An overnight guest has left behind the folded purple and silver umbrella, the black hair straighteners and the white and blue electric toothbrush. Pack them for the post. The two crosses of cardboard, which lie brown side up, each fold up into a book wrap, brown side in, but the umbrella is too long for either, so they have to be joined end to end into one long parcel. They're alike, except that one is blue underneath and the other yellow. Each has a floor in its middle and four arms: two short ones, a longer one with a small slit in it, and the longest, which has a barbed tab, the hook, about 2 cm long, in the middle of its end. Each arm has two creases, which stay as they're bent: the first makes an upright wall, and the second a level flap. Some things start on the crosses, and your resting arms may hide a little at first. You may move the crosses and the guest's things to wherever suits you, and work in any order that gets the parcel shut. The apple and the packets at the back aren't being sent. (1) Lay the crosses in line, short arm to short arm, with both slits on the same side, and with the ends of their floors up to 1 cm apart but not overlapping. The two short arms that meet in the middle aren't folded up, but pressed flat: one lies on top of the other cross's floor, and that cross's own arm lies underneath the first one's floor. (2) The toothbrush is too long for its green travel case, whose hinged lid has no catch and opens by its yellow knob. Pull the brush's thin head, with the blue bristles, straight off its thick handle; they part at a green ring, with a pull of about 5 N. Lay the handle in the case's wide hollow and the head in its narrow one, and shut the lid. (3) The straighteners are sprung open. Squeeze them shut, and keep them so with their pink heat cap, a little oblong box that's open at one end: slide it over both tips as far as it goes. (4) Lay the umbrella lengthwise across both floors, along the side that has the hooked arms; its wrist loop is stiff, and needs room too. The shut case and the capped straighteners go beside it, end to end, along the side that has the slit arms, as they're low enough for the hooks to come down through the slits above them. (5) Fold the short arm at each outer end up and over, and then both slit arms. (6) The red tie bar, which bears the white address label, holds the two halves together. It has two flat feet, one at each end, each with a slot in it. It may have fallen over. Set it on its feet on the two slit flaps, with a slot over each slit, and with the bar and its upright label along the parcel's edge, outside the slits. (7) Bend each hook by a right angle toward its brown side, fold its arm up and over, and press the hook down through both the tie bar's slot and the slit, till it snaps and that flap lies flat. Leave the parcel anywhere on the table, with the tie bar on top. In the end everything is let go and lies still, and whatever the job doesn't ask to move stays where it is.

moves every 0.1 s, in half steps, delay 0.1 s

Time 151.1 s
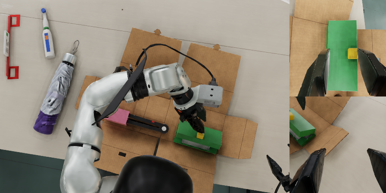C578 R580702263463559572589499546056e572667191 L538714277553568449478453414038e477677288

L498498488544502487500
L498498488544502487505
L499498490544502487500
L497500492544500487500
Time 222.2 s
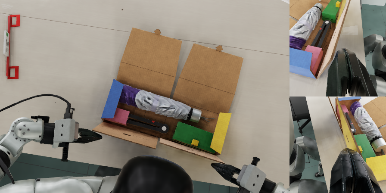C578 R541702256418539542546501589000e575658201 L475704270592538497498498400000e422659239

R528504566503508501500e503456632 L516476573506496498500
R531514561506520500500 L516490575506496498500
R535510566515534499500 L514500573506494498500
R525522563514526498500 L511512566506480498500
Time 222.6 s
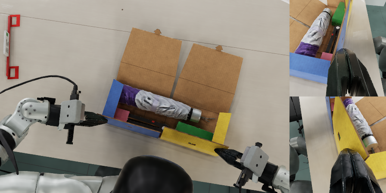C578 R544705264419540544549505587000e577653220 L478702280592538495496499400000e423659247

R524536560511520496500e506546519 L507518559505468496500
R521538552511512496500 L507530554505470496500
R521528550515504493500 L509542552504482499500
R516508543516500491500 L503530541504488499500
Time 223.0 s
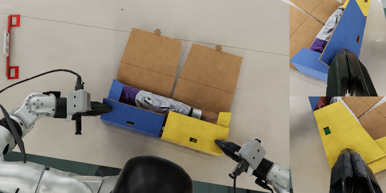C578 R545714269423537553558506581000e578661223 L481707288592538506507499400000e426659255

R514494535513498487500 L495526535506490498500
R514496525504500486500 L494524534508490497500
R512498511501500491500 L499520528506494500500
R511486507502502493500 L496502525508494497500
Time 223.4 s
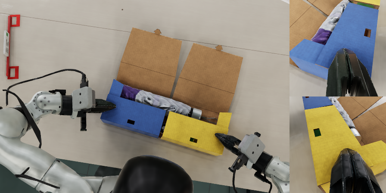C578 R546714273424536554558501582000e578665221 L482714291592537507508498400000e431661266

R511478507502502493500 L492500521505494503500
R508472504 L494500519505494503500
R501476504 L492500515503494503500
R503484503 L494494515503494503500
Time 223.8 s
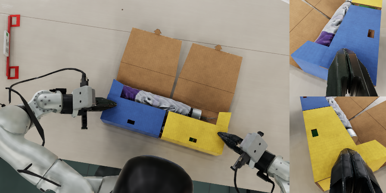C578 R547713274425539554559501581000e578663220 L482714292593536508509499400000e433661267

R501490504 L494488515503494503500
R504490505 L497484509
R504490505 L503478501
R504490505 L503480501
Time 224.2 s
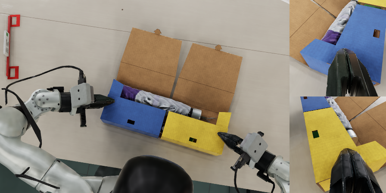C578 R547712274425539554559501581000e578663219 L480713294592538512513500401000e431660265

R503492503 L503484501
R501494502 L504490501
L505490503
L506490504505502496500
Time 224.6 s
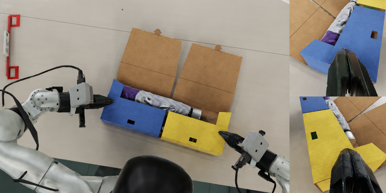C578 R548711274426538555559499581000e578662219 L480712293591539511513499401000e430660264

L506488504505502496500
L506488504505502496500
L502490506
L501496502
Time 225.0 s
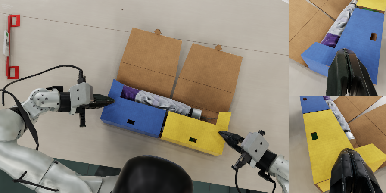C578 R548711274425538555559499581000e578662219 L481711293592538511512500401000e430660264

hold
hold
hold
hold
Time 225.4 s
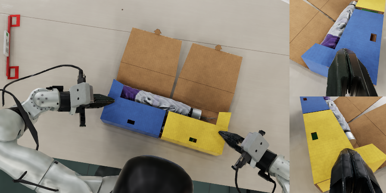C578 R547711274425538555559499581000e578662219 L481711293592537511512501401000e430660263

L499500503501500502500e499500498
L492498509505498503500e497498497
L483494518509496508500e495498491
L471492528514494510500e491496486
L459494535515492514500e487498481
L448496540518488517500e487502479
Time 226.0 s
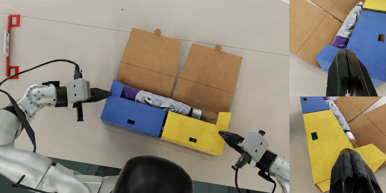C578 R547711274425538555559499581000e578662219 L478708298591539516514508401000e429659261

L441484551525484517500e482504472
L435478557527482518500e482508470
L425476561527478517500e481514468
L413486556520472516500e481524468
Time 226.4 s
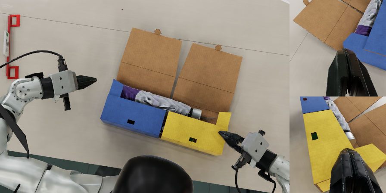C578 R548711274425538555559499581000e578662219 L468704307585541532523526406000e426660257

L403498551515466514500e483532468
L402498549514462510500e484538472
L404500548513460506500e488546477
L407506543506460500500e492554482
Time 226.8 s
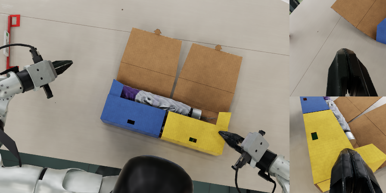C578 R548711274425538555559499581000e578662219 L454700316576540551537538415000e423665252

L415516543503460495500e499560492
L425530540496462489500e504564501
L442544536492464484500e512566511
L461554536486470477500e519568519
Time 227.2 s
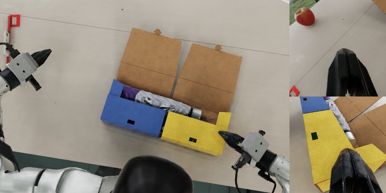C578 R548711274425538555559499581000e578662219 L439702325562531572562537431000e423678250

L485564537483476474500e528564529
L509568539480482471500e536560539
L533572537475490470500e542552543
L559566539475496468500e548546549
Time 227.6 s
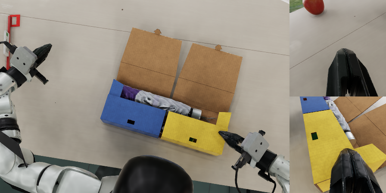C578 R548711274425538555559499581000e578662219 L438712332557525578577517439000e429690255

L578558539474504471500e551536553
L596552536474510473500e556528553
L606540533475514477500e556518553
L614532526476518478500e556512549
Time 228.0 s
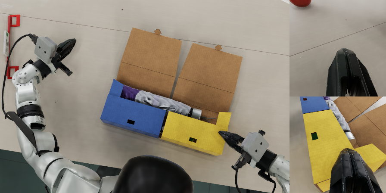C578 R548711274425538555559499581000e578662219 L454721340564522574577492437000e439698265

L614518519479520482500e553504546
L612510514482522485500e552498542
L604502510486522490500e546494537
L593496507489522493500e540490533
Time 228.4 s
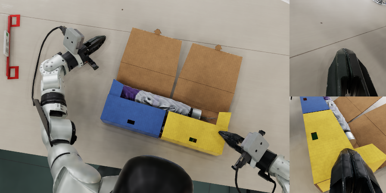C578 R548711274425538555559499581000e578662219 L474724343574520564567473431000e448699272

L575494503491518497500e533490525
L557492500493516498500e523492518
L538492500498510501500e514494510
L518488503503506501500e506494506
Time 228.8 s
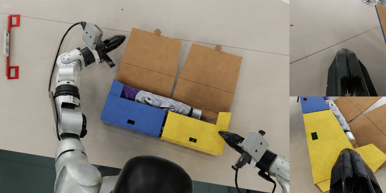C578 R548711274425538555559499581000e578662219 L486725344580521556559465427000e454698276

L509490501503504503500
L508488504
L508486504505504503500
L506488504505504503500
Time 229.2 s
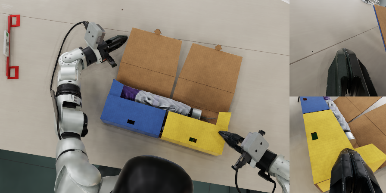C578 R548711274425538555559499581000e578662219 L487725343581521555558464427000e455698277

L503488503
L501492502
hold
hold
